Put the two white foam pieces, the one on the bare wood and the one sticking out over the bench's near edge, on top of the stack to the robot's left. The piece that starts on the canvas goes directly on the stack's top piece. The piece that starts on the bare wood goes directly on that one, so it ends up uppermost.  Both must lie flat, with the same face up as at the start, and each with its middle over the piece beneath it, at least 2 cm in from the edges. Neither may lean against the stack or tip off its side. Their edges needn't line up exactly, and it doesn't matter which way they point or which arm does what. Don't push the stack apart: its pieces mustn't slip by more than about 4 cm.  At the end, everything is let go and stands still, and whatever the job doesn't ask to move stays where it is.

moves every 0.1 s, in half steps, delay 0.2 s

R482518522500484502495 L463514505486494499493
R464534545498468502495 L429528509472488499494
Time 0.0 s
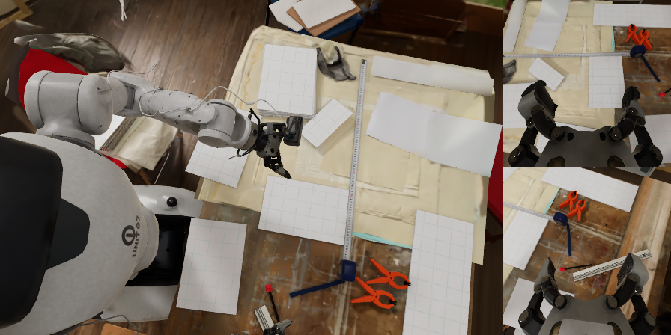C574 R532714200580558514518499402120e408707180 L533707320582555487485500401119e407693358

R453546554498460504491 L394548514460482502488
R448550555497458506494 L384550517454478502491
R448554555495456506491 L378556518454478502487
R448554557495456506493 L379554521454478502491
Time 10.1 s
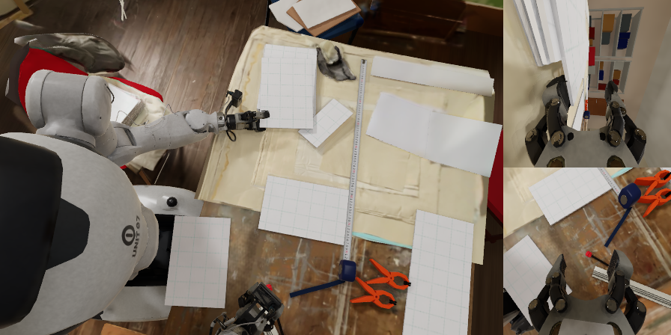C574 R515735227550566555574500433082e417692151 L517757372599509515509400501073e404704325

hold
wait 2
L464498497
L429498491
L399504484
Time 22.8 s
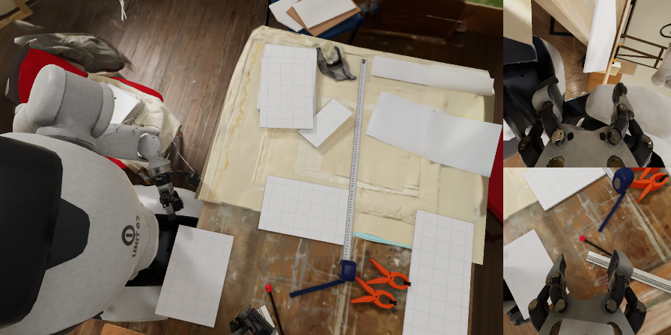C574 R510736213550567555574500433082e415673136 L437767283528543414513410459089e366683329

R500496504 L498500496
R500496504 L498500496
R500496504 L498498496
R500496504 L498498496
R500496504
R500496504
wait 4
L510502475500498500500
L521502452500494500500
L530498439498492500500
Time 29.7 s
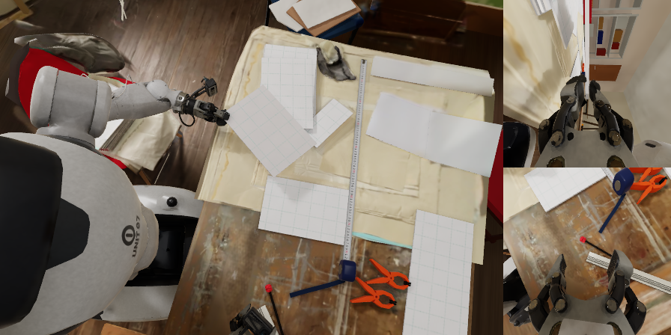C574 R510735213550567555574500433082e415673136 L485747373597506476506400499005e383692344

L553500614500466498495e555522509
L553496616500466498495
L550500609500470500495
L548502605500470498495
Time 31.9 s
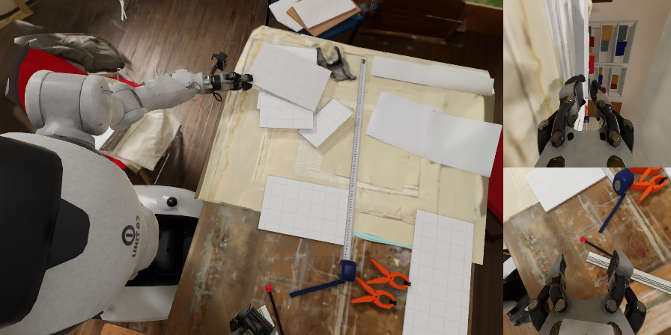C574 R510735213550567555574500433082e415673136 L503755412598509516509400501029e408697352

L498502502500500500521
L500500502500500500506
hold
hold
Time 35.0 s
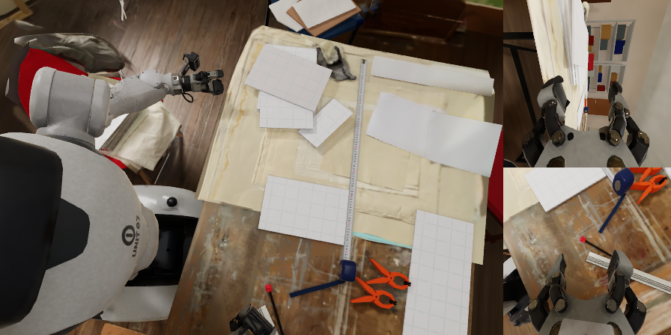C574 R510735213550567555574500433082e415673136 L477751408598509516509400501075e387694344

hold
hold
hold
hold
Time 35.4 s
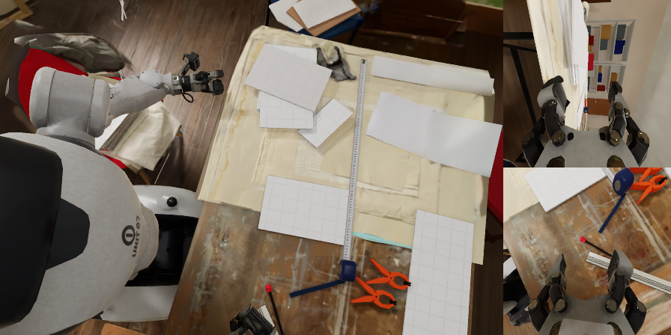C574 R510735213550567555574500433082e415673136 L477751408598509516509400501075e387695344

hold
hold
hold
hold
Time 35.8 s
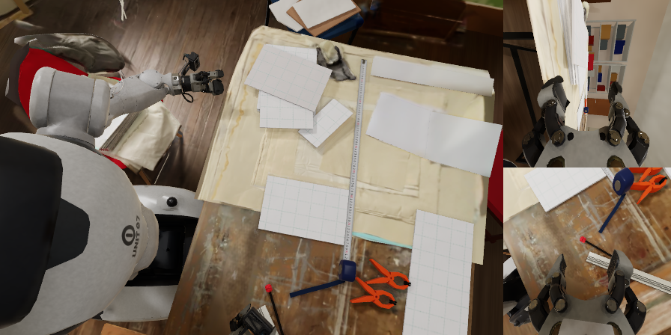C574 R510735213550567555574500433082e415673136 L477751408598509516509400501075e387695344

done
